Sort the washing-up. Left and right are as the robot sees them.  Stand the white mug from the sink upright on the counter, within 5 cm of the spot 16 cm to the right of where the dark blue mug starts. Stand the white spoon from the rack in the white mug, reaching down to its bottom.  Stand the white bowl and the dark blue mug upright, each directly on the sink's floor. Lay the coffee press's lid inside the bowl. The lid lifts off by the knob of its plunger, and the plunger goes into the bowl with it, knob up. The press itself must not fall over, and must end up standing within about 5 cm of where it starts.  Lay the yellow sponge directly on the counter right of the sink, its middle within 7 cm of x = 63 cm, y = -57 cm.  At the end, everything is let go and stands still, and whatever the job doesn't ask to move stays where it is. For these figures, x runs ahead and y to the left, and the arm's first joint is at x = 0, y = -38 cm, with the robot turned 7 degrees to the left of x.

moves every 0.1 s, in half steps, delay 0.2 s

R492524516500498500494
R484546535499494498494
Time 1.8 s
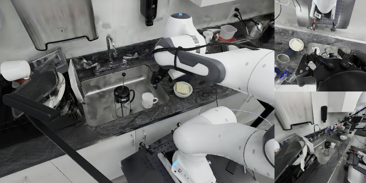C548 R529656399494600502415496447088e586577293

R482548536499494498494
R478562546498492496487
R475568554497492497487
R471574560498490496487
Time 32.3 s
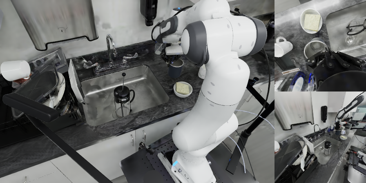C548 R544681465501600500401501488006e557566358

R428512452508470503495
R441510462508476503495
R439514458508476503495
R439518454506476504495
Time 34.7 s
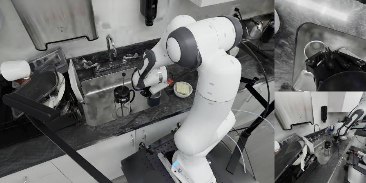C548 R516720431502600499420501440006e545569363

R498552501
R497546503
R498540505
R499536507
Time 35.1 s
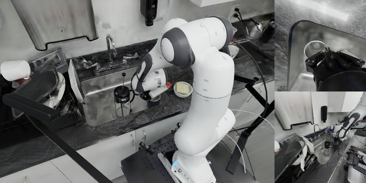C548 R516727430502600499421501439006e542571367

R498532510
R498532510
R498532510
R497532508
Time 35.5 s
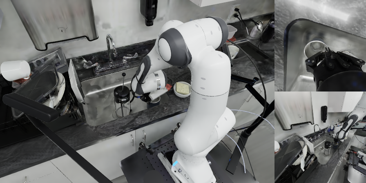C548 R516730430502600499421501439006e540573369

R499528507
R499522507
R499518507
R499514507
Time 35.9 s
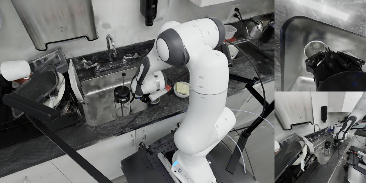C548 R515732430502600499421501439006e539574371

R499512507
R499514507
R500512504
R502510504
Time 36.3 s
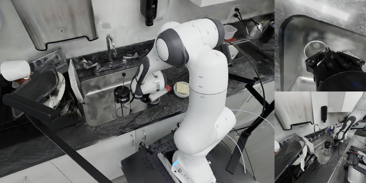C548 R515732430501600499421500439006e539574372

R501506502500500500529
R502506499500498500529
R501506497500498500528
R501506497497500499516
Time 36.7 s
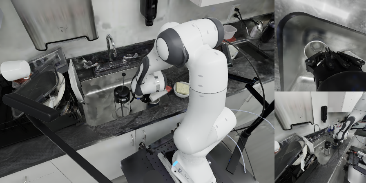C548 R515733431500600500421500439018e540575373

R500506496
R500504496
hold
hold
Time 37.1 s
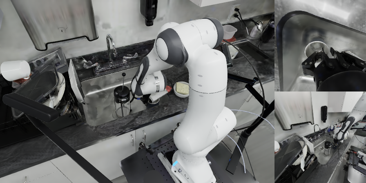C548 R515734431500600500421500439034e539575373

hold
hold
hold
hold
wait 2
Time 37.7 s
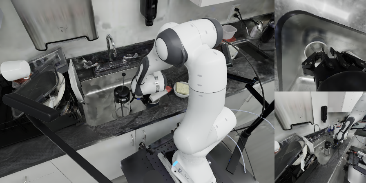C548 R515734431500600500421500439034e539576374

hold
hold
R500470500
R500442500
R507398501500496500500
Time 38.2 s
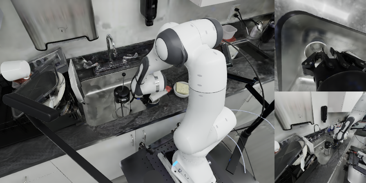C548 R515734431500600499421499439034e540575372

R513360501502492499500
R535352501500482496507
R552360500500476494507
R577386498497466493518
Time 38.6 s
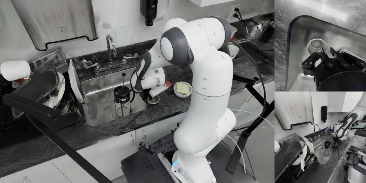C548 R515720433500600497422498437035e545570365

R595410499495456489512
R607430503495452489530
R609442506495454487519
R593452509495460489518
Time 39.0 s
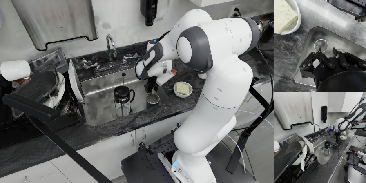C548 R525705433504600494434499425054e553565354

R589454510495460489514
R590452514497458488509
R586456514497462488508
R590454514499460487500
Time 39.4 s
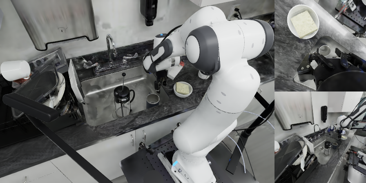C548 R537699434510599492449498414081e558563350

R597452514499458487500
R585458512500462489500
R589460510499460487500
R590464512498458486500
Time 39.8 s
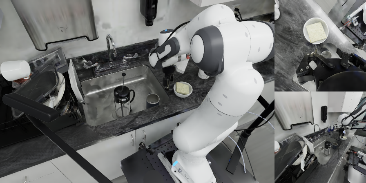C548 R549693436516598492464499407081e561563347

R573472509499466487500
R566492507500470489500
R559506506501474491500
R554514504501476493500
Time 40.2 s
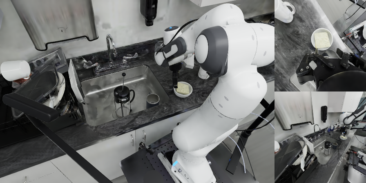C548 R558690438522597494478499402081e563562345

R545524503502482495500
R536532502503486497500
R528534504505488496500
R524536505503488497500
